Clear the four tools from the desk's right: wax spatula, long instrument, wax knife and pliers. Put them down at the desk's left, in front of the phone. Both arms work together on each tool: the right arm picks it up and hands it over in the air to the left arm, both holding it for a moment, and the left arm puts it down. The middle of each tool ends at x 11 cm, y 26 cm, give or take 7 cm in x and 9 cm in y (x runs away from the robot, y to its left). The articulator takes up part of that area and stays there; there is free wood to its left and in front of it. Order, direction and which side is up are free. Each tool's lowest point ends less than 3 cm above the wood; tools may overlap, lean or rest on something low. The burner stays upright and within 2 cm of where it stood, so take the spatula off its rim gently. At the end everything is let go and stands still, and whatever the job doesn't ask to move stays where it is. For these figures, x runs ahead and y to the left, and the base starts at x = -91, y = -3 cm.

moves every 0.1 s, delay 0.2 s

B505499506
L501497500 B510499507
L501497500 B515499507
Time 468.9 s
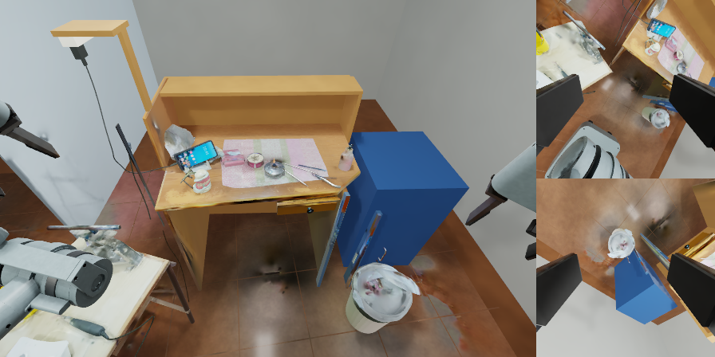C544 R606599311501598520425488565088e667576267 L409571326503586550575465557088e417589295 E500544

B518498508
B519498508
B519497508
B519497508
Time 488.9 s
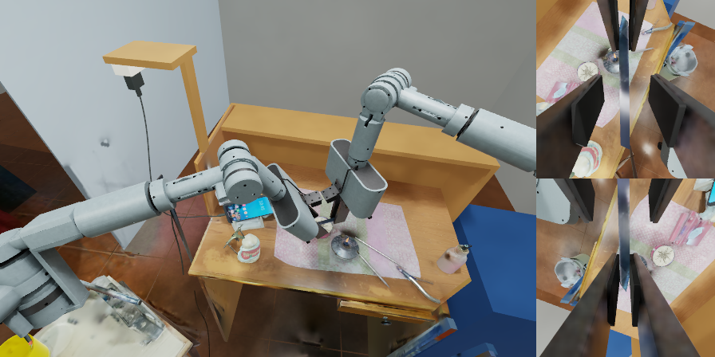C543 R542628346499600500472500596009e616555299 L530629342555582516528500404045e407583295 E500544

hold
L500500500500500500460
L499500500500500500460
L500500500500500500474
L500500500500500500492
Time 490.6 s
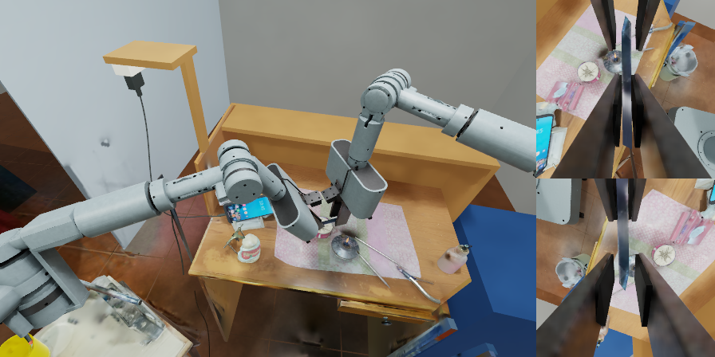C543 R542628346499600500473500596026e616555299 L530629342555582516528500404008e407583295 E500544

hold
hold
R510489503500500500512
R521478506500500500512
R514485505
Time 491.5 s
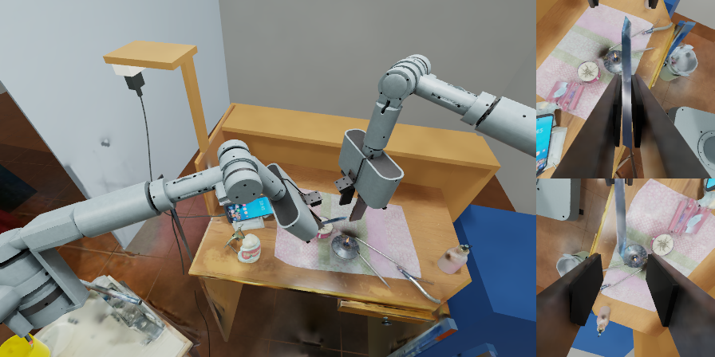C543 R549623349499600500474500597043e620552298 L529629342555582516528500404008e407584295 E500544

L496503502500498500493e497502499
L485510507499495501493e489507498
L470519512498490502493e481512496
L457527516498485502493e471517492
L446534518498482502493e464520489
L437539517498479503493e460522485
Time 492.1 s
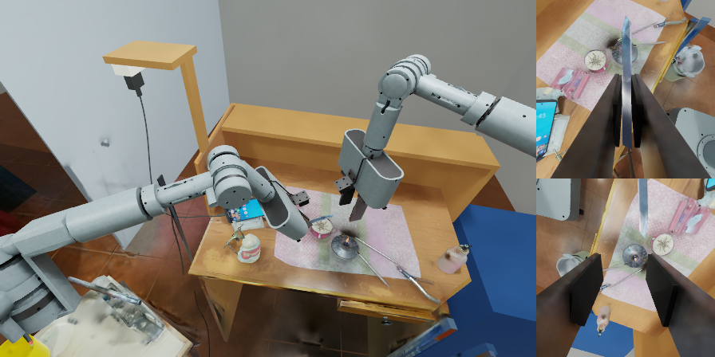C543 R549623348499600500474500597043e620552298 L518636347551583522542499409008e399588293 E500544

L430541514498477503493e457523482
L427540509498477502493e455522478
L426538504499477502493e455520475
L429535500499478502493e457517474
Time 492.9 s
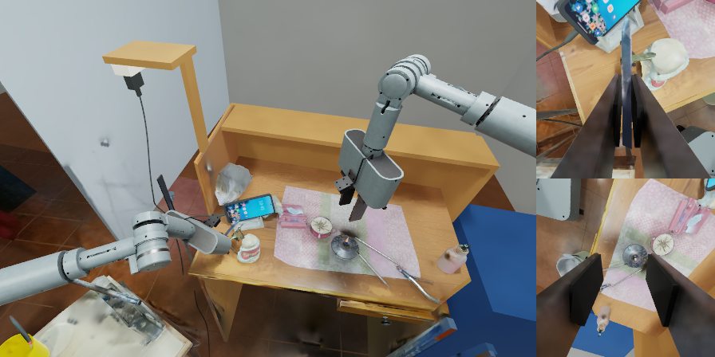C543 R549623348499600500474500597043e620552298 L463664353525586544587499451008e367602276 E500544

L480507496501494501493e489503490
L493503498e495501496
hold
hold
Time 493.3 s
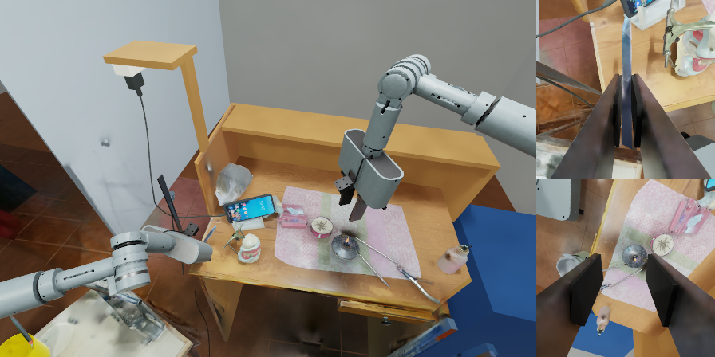C543 R549623348499600500474500597043e620552298 L451669351518586548593501463008e360604270 E500544

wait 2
R501502500500501500500e502501499
R505508500500505500500e505504498
R509516501500510500500e509508497
R514524501500514500500e513512495
R518530500500518500500e517515493
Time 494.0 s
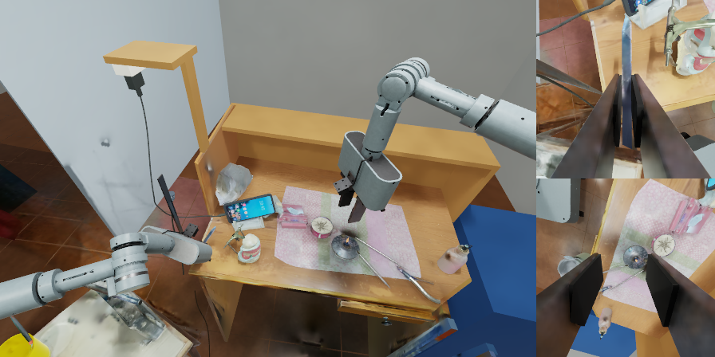C543 R549626348499600500481500598043e622554298 L450669351518586548593501463008e359604270 E500544

R521535498500521501500e519517492
R524539496500523501500e522518490
R528542494500524500500e522519489
R529544491500525499500e522520487
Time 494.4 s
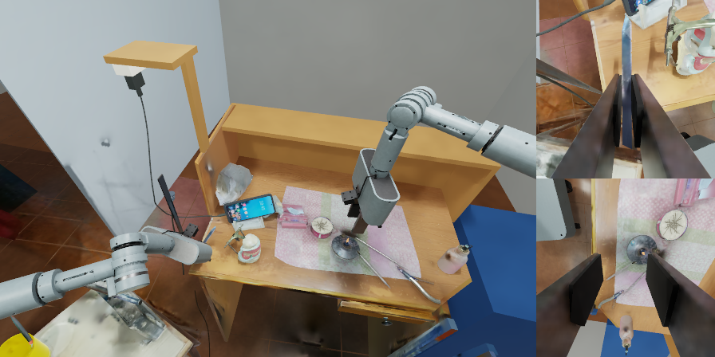C543 R557639348498600500508500600043e628560295 L451669351518586548593501463008e359604270 E500544

R529544489499525500500e521519486
R528543487499525500500e521518485
R529541485499524499500e520517485
R527538484499522500500e519515485
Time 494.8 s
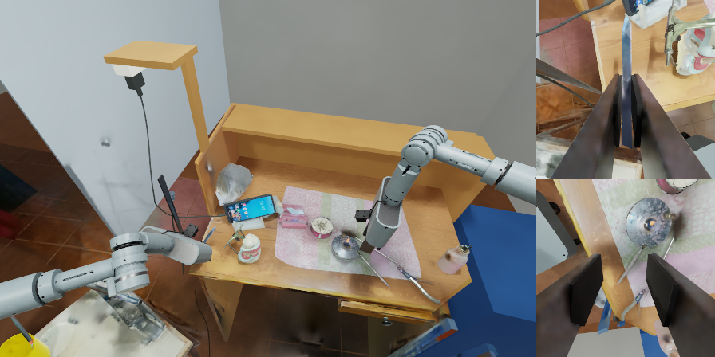C543 R569657345498600501546500589043e637568290 L451669351518586548593501463008e359604270 E500544

R524534484499521500500e518512485
R521529484499518499500e515510487
R517523486500514499500e512508489
R513517490500510500500e510506491
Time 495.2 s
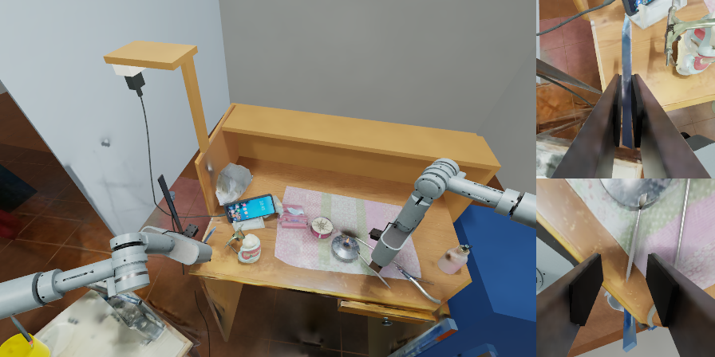C543 R580673339498600500573501568043e645574284 L451669351518586548593501463008e359604270 E500544

R508510494499505500500e506503495
R503503498e502501498
hold
hold
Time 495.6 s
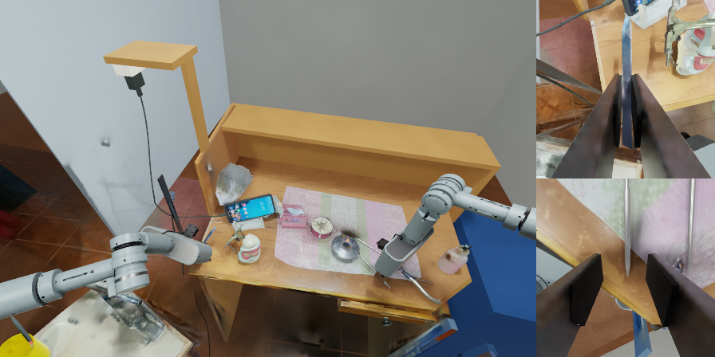C543 R584679335499600500581501559043e648576281 L451669351518586548593501463008e359604270 E500544

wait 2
R501503499500500500480 L501505502499500500493
R501506499500500500480 L502511504
R501507499500500500494 L502513505498500501493
R502507499 L502513505
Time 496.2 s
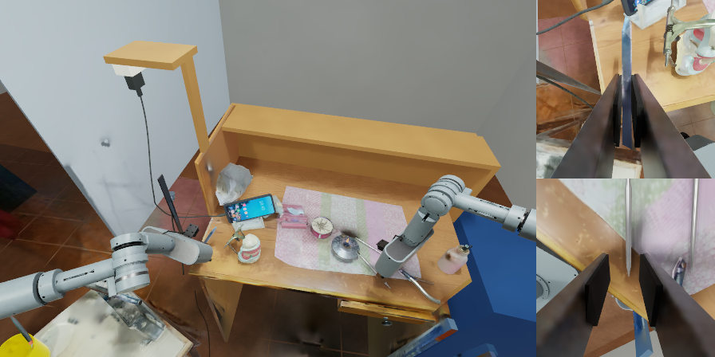C543 R584680335499600500581501559025e648577280 L450671352519586547593500464008e360605270 E500544

R502507499 L503512506498501500493
R502507499 L502512505
R501505500 L502508504499500501493
R501505500 L502509503
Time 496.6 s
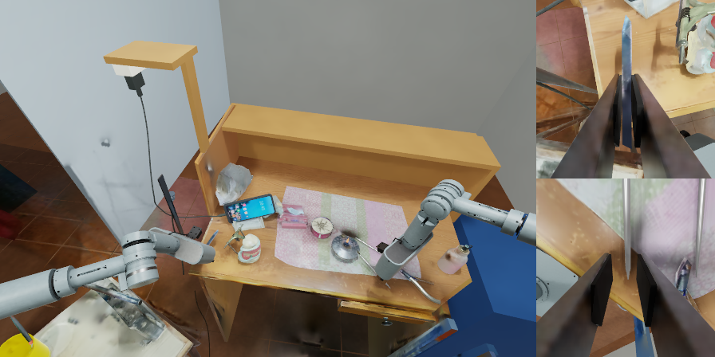C543 R585683335498600500582501558024e648578280 L451677354519588544593499463008e363605272 E500544

R502506499 L502511505499500501493
R502507499 L502513505
R501507499500499500500 L503513505498500501493
R501507499 L502512505
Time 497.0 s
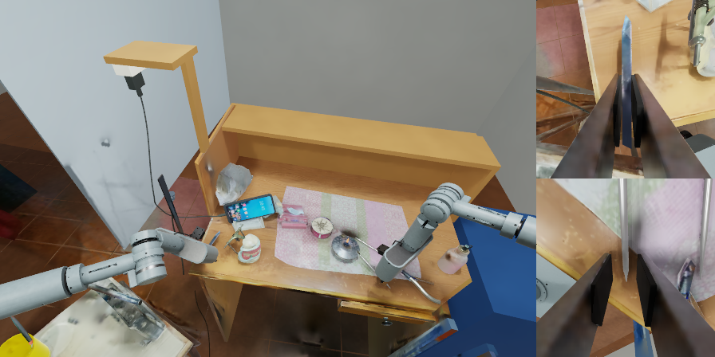C543 R586686335499600500582501558024e648579279 L452682356517589543593500463008e366606273 E500544

R502507499 L502511505498500500493
R501505499 L501509504
R500504500 L501505502
R500504500 L500504500
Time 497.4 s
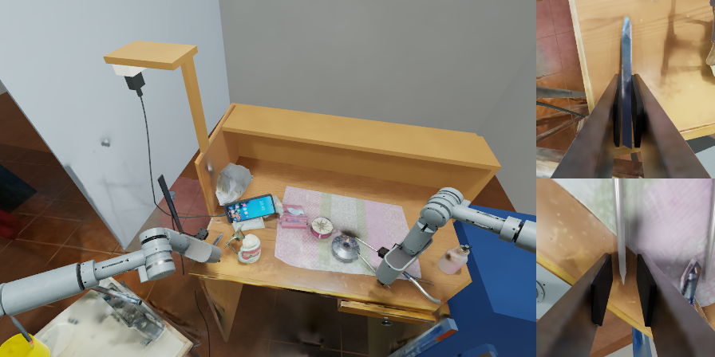C543 R587688334499600500581501558024e648580279 L453687358516590540593499464008e369606274 E500544

R500502500500500500476 L500503500500500501514
R500501500500500500476 L500501500500500501511
R500500500500500500494
R500500500500500500495
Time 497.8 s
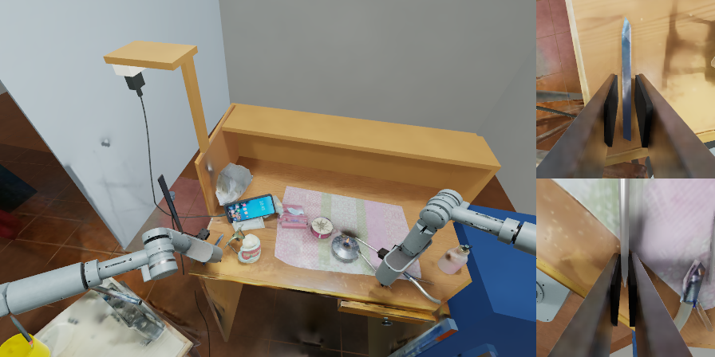C543 R587689334499600500581501558006e648581279 L453687358516590540593500463018e370607274 E500544

R500500500500500500495
hold
R500488500 L496479491
R500475500 L492459481
R493466503501495500495 L501455483501507499500
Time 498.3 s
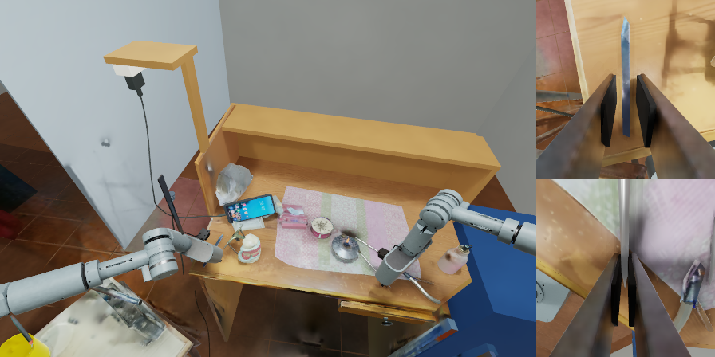C543 R587689334499600500581501558006e648580279 L453686356516590540593500463019e369606275 E500544

R487462506501490500495 L511457486501514498500
R480467508500486500495 L523465492501515498500
R477474509500484500495 L532472497502514498500
R472478510501483501495 L534475499502513498500
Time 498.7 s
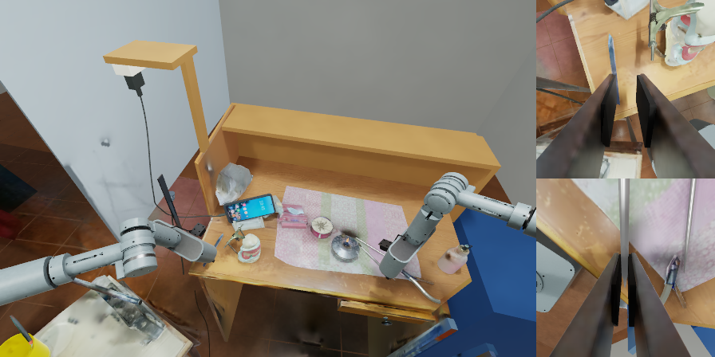C543 R583674335500600500573500569005e647574282 L456667349523590538586499449019e363600276 E500544

R470479511501482501495 L533477499502513498500
R470479510500482500495 L532478498502512498525
R469479510500482500495 L532478498502512498525
R468480511500482500495 L532478498502512498509
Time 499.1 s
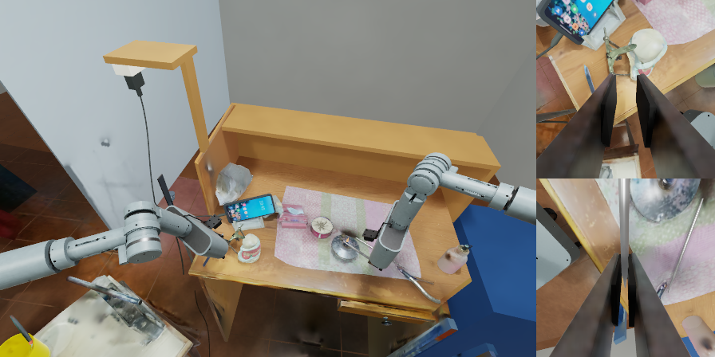C543 R570665339499600500550500586005e639570288 L471657348533588534574498432035e367595281 E500544

R468480511500482500495 L532478498502512498500
R469479510501482500495 L532478498502512498500
R469479510501482500495 L532477499501512498500
R469480510500482500495 L532477499501512498500
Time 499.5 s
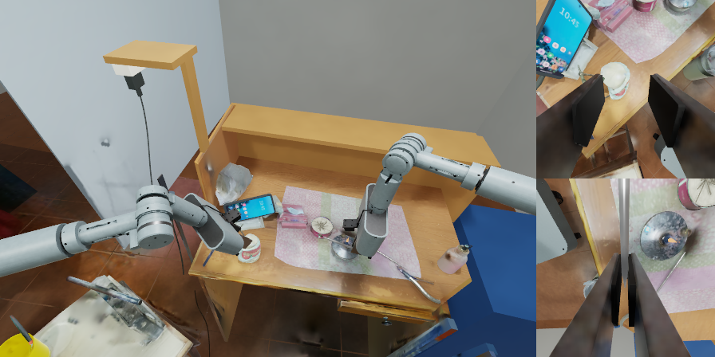C543 R559658343500600500527500596005e629567293 L484649347541586530561498421044e373592286 E500544

R469480510500482500495 L532477498502512498500
R469479510500482501495 L533478498502512498500
R468479510500482501495 L533478498502512498500
R469480510500483500495 L532478498502512498500
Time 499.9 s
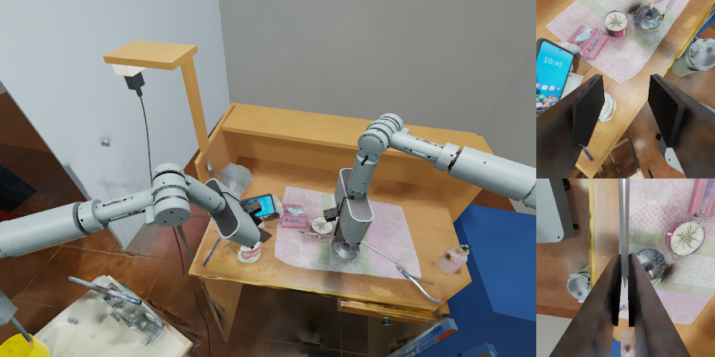C543 R544648348500600500495500600005e616562298 L500639346550584522543499410044e382586291 E500544

R468480509500482500495 L532478498501512498500
R476465504500490500495 L526474501501507499500
R483450498 L520469504
R491469499 L510481503
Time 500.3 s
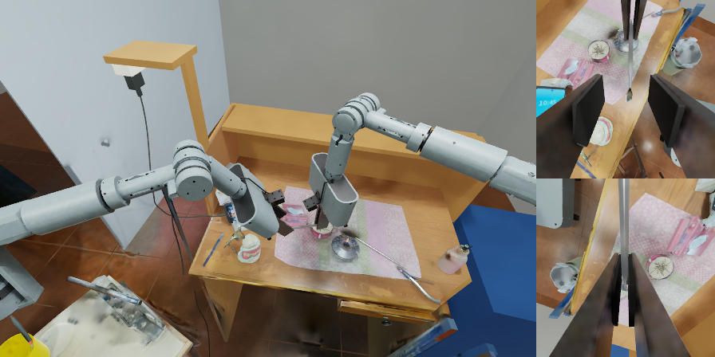C543 R533639351500600499473501596005e605558301 L511631345555582516528500404044e390581295 E500544

R499492501 L502494501
R500500500
hold
hold
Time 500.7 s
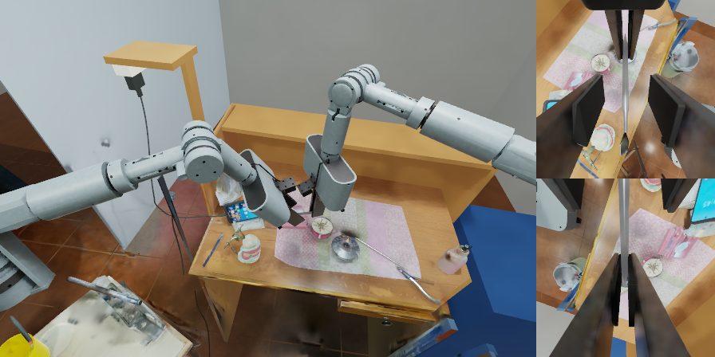C543 R529628351499600500473500596005e602552302 L516623346555582516527501404044e394577297 E500544

L501501500500500500478
L501502500500500500478
L501503500500500500494
L500503501
L500501500500500500476
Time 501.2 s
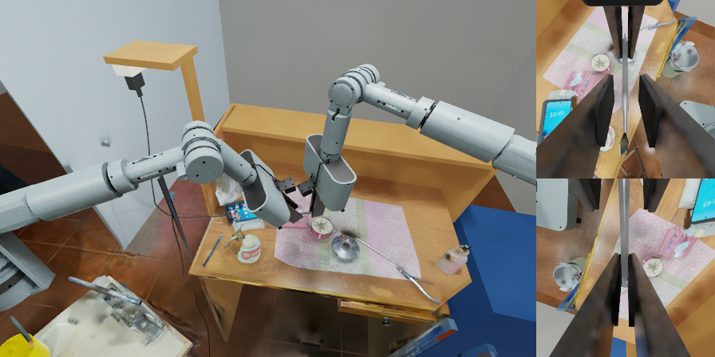C543 R529628351499600500473500596005e602552302 L516624346555582516527501404024e394577297 E500544

L500500500500500500477
L500501500500500500495
L500501500500500500495
L500500500500500500495
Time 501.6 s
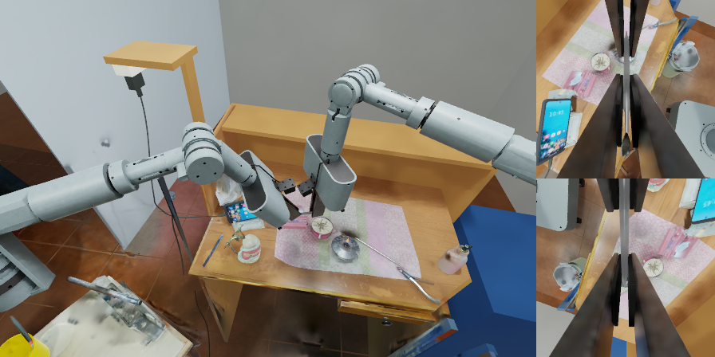C543 R529628351499600500473500596005e602552302 L516624347555582516527501404006e394577297 E500544

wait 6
R500500500500500500525
R500500500500500500525
R500500500500500500512
hold
hold
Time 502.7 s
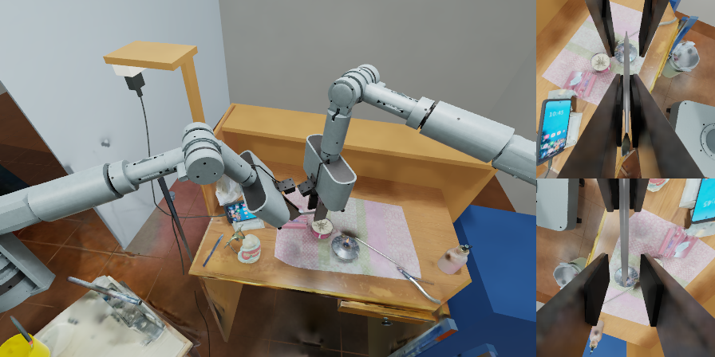C543 R529628351499600500473500596030e602552302 L516624347555582516527501404006e394577297 E500544

hold
R510489503500500500514
R521478506500500500514
R514486505
R503497502
